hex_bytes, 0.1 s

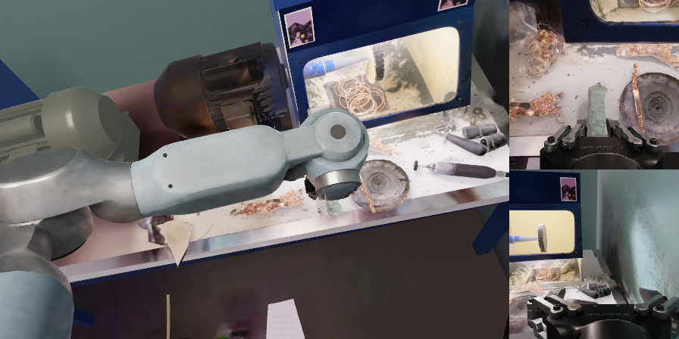R 302 558 238, 6 27 96, 100 -2 -6, 104. L 3 701 376, -2 96 27, 100 0 7, 28. Camera 740, -18 82 54, 98 22 0

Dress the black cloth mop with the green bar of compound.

8008008008008008000008088087F8800800800FFF
